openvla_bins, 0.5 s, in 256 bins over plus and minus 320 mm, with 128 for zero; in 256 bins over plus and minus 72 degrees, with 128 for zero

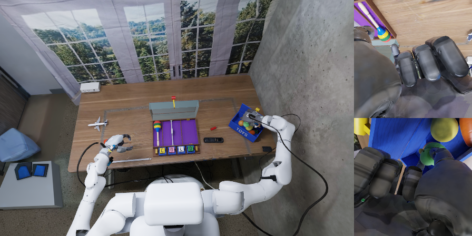R 497 27 1413, 37 19 91, 63 67 -39, 15, tips -41 -154 239, -40 -178 239, -15 -141 140, 8 -146 132, 23 -149 128. L -293 160 1253, 40 33 86, -35 -81 47, 41, tips -65 136 233, -64 184 233, -27 144 136, -6 144 133, 13 147 129. Camera 1353, 0 -51 -86

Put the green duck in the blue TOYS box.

128 137 143 128 128 128 103 128 128 128 128 128 128 128 128 128 128 128 128 128 128 128 128 128 128 128 128 128 116 128 128 128 128 128 128 128 128 128 128 128 128 128 128 128
